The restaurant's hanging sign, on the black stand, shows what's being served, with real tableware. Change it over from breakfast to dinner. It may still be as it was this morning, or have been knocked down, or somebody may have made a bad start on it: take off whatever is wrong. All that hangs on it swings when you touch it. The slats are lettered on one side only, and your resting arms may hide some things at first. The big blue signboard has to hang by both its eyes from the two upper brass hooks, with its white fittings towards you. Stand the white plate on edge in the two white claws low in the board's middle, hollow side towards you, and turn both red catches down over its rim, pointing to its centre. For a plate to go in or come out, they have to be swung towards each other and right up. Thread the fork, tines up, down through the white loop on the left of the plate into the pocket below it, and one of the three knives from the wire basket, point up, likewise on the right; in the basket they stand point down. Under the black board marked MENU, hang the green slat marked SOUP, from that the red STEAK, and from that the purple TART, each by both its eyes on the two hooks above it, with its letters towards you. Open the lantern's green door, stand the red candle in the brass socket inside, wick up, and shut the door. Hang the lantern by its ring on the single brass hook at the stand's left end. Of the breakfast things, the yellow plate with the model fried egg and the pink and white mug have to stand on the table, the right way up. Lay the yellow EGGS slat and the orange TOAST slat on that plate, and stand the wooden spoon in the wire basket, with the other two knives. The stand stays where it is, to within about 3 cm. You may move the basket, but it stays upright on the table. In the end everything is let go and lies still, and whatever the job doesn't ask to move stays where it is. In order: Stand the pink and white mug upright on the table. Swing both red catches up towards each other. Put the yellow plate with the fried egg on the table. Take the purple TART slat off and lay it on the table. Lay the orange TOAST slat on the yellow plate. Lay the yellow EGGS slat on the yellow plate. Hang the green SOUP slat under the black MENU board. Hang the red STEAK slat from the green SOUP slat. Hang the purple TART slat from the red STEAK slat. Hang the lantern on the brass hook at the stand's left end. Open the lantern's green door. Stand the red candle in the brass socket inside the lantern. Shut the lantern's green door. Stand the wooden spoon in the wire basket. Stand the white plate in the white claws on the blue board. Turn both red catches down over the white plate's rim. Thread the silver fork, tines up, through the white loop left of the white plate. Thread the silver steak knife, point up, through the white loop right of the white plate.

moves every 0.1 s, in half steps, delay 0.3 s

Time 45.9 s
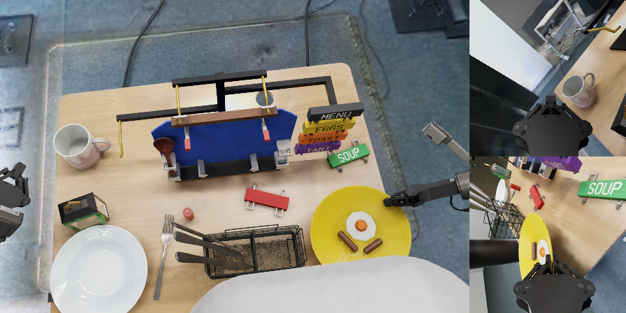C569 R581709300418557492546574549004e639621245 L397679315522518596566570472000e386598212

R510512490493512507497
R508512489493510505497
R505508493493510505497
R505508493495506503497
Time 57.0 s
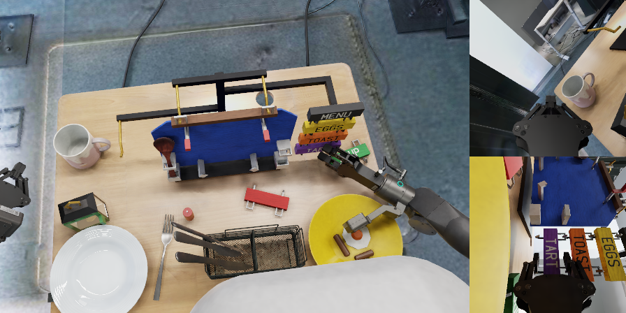C569 R551712333417499555499400498045e621652245 L397679315522518596566570472000e386598212

R486498508498500500500
R491498507
R495496503500498502460
R498498502500498502460
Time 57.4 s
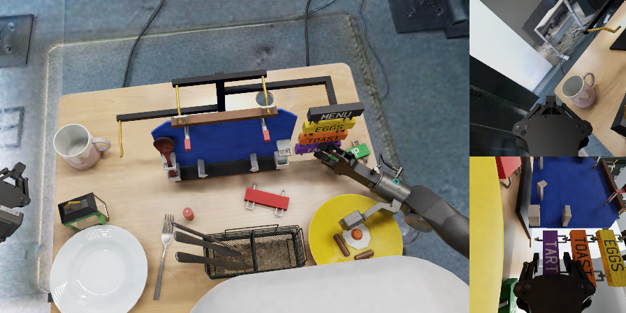C569 R549711334417499555499400498045e620652245 L397679315522518596566570472000e386598212

R498500500500500500468
R496500499500500500471
R498500500500500500471
R498500500500500500471
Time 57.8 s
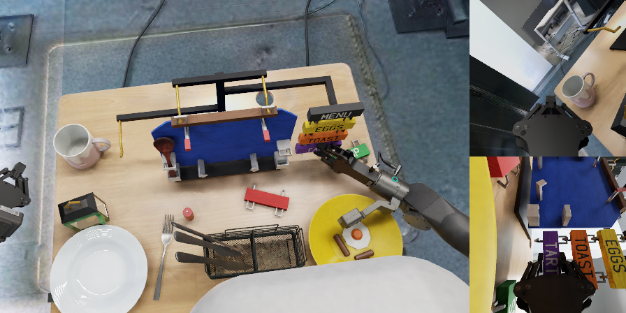C569 R548711335417499555500400499030e620652246 L397679315522518596566570472000e386598212

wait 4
R500492500
R500486500
R502486500
R502492500
R502496498
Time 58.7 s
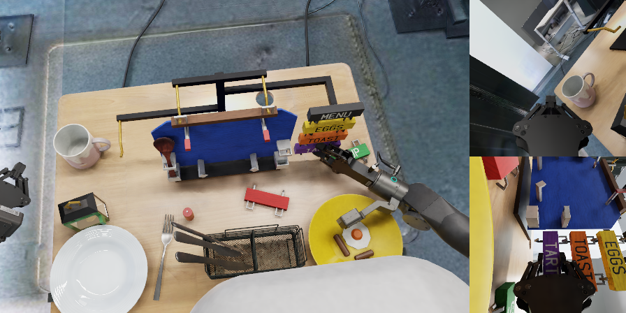C569 R548710335417500555500400499030e620652245 L397679315522518596566570472000e386598212

R501498496
R502498490
R502498486
R503500482
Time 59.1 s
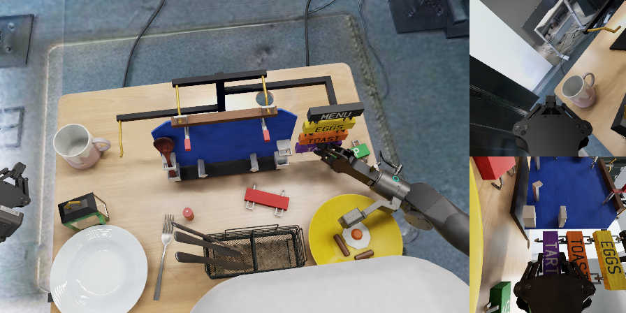C569 R548709334417500555500400499030e622651245 L397679315522518596566570472000e386598212

R504498478
R504498474
R504498476
R503498480
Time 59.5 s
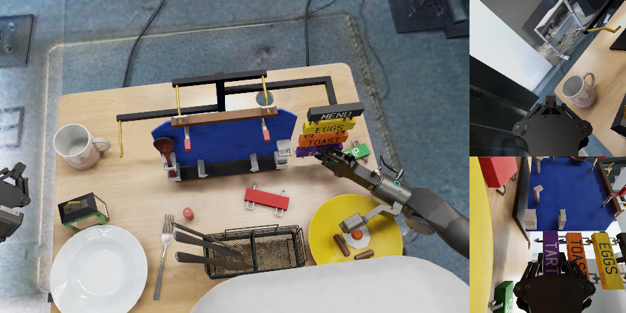C569 R548709331417500555499400499030e623650243 L397679315522518596566570472000e386598212

R502498488
R502498490
R502498490
R502498488
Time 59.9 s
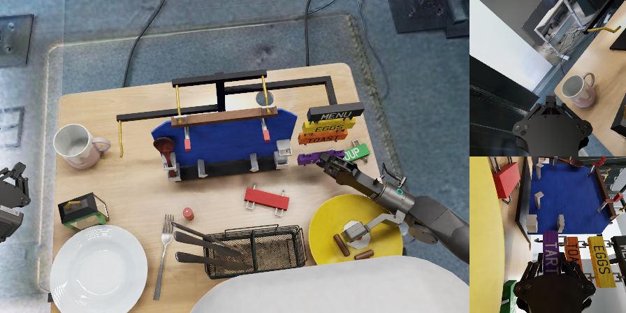C569 R549709327417500555499400499030e624649241 L397679315522518596566570472000e386598212

R502498488
R502498488
R501498494
hold
